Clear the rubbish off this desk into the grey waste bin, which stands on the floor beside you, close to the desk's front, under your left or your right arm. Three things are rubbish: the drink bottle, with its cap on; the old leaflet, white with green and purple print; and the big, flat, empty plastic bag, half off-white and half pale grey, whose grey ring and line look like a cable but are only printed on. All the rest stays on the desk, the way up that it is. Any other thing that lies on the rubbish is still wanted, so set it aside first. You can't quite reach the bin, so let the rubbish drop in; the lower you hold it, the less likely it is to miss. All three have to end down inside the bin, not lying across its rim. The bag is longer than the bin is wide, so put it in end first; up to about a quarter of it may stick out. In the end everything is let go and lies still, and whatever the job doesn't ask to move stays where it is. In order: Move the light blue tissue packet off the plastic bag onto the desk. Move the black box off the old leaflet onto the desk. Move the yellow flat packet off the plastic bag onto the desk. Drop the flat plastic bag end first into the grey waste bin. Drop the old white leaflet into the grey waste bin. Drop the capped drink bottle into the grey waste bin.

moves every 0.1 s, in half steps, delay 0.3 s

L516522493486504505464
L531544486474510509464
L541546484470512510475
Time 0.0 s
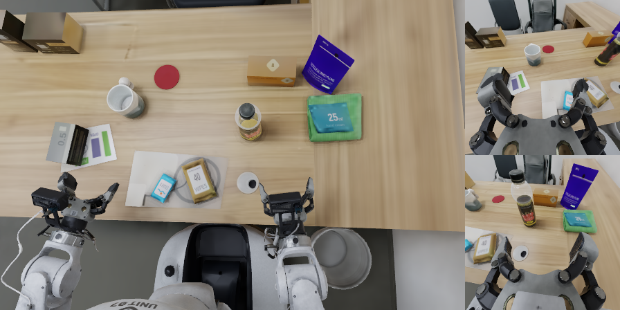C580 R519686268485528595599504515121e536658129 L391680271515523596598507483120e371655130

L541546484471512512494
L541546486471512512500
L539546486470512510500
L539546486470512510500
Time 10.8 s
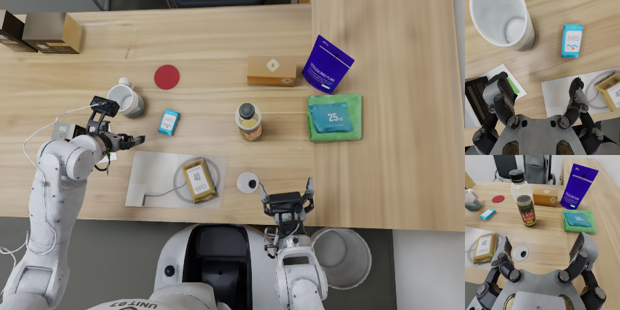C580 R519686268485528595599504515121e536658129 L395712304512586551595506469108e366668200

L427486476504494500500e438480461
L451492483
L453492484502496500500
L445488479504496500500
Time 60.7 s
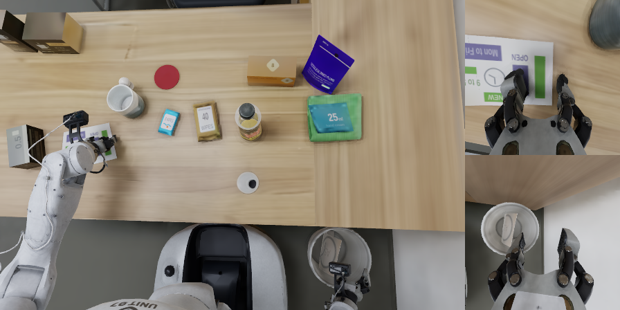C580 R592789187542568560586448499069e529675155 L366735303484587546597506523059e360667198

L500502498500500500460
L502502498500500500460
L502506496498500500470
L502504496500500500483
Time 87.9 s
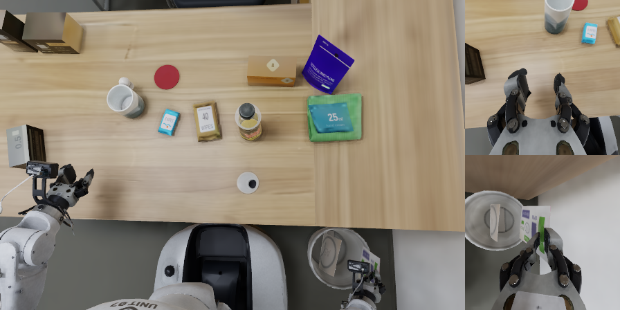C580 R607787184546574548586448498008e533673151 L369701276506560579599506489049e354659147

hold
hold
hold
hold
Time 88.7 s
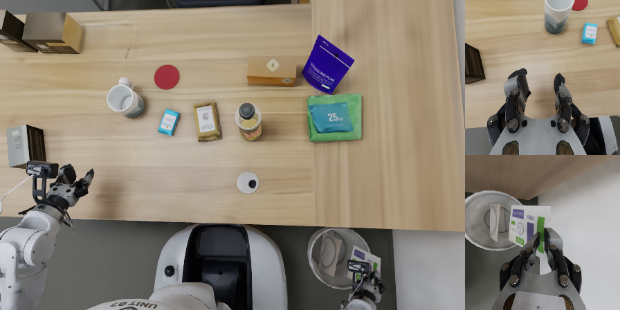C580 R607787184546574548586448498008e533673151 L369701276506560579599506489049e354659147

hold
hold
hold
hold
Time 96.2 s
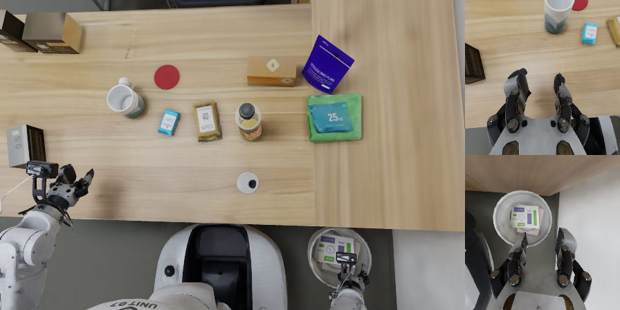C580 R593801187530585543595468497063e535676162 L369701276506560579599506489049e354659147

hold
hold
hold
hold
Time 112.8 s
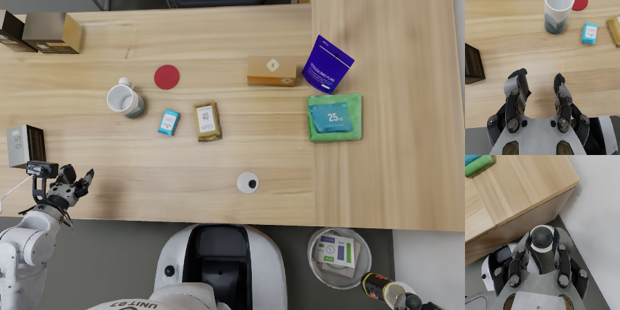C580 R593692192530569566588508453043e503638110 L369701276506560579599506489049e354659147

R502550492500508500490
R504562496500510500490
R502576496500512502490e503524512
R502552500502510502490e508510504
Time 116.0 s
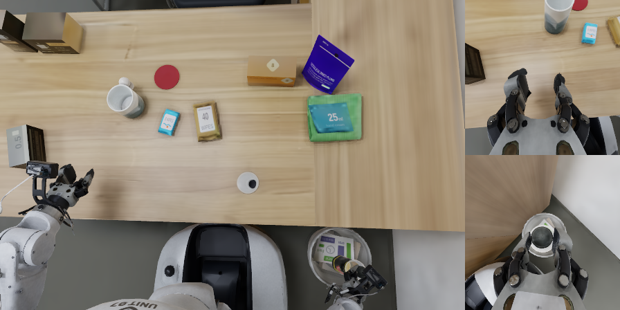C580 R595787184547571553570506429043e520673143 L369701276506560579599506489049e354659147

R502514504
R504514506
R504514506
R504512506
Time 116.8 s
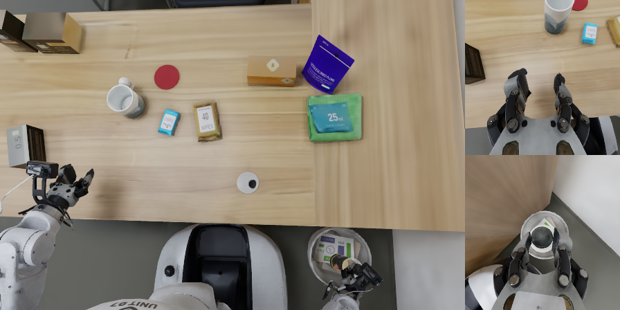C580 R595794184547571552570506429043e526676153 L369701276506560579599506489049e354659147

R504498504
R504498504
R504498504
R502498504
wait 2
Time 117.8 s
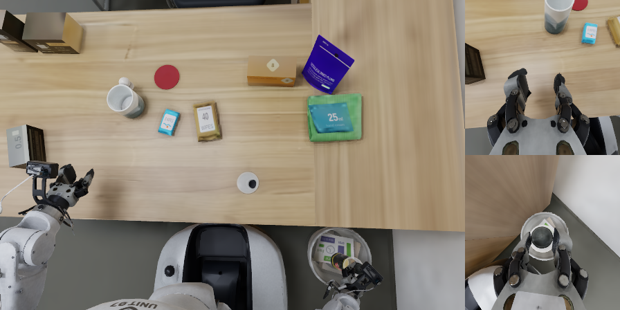C580 R595794185547571553570506429043e527676154 L369701276506560579599506489049e354659147

R502498498500500500533
R498502498500500500513
R498502496
hold
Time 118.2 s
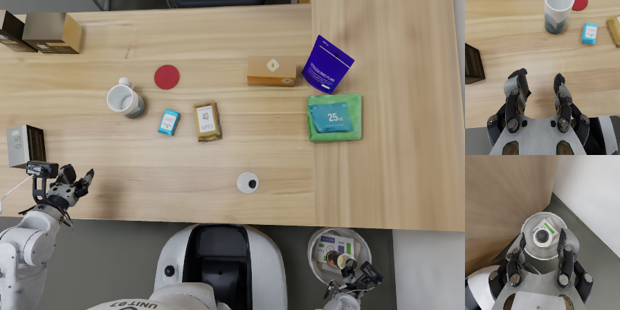C580 R596794185547571553570506429072e527676154 L369701276506560579599506489049e354659147

hold
hold
hold
hold
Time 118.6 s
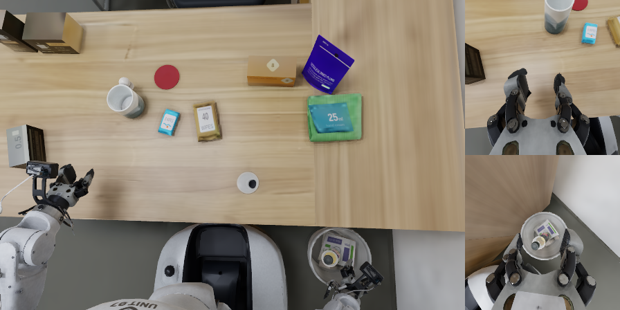C580 R596794185547571553570506429079e527676154 L369701276506560579599506489049e354659147

hold
hold
R500464500
R500426500
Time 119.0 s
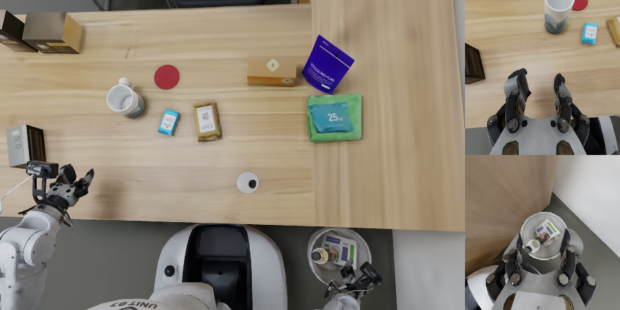C580 R595794185547571553570506429079e526675152 L369701276506560579599506489049e354659147

R504400498
R504398498
R504400500
R504402500
R504402498
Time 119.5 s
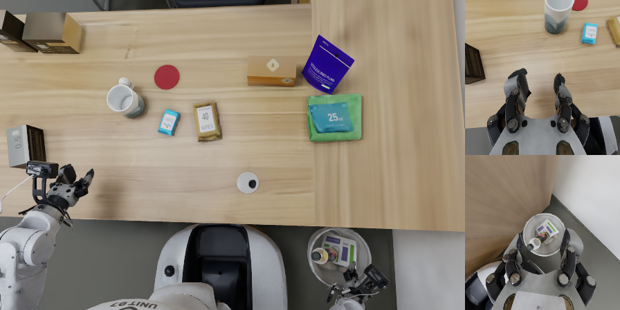C580 R595781185546572552570506429079e517671139 L369701276506560579599506489049e354659147

R504402498
R504440498
R504478500
hold
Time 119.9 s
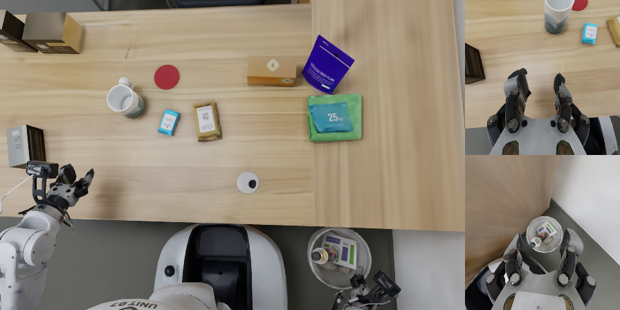C580 R595762185546572552570506429079e509663128 L369701276506560579599506489049e354659147

hold
hold
hold
hold
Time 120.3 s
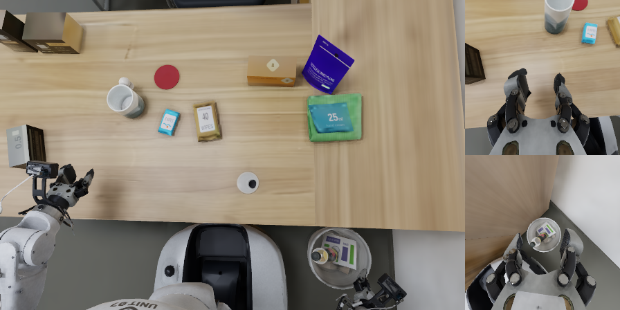C580 R596757185547571552571506429079e507661125 L369701276506560579599506489049e354659147

hold
hold
hold
hold
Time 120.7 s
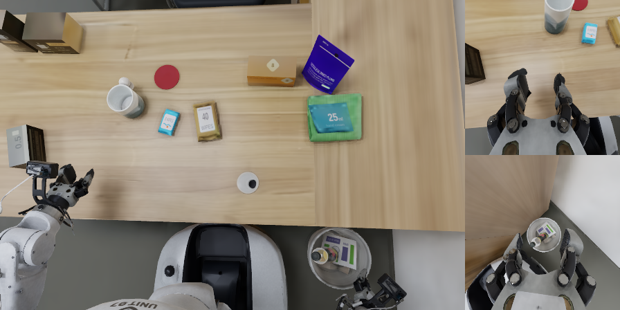C580 R596757185547571552570506429079e507661125 L369701276506560579599506489049e354659147

hold
hold
hold
hold
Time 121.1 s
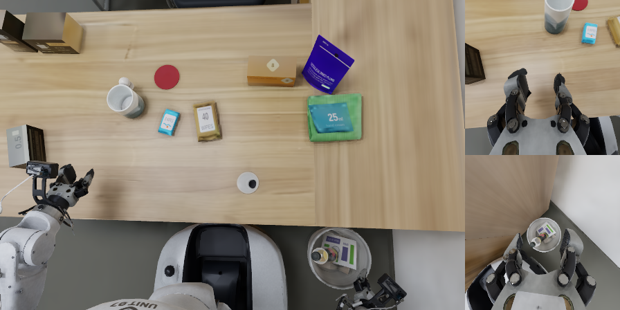C580 R596757185547571552570506429079e507661125 L369701276506560579599506489049e354659147

done
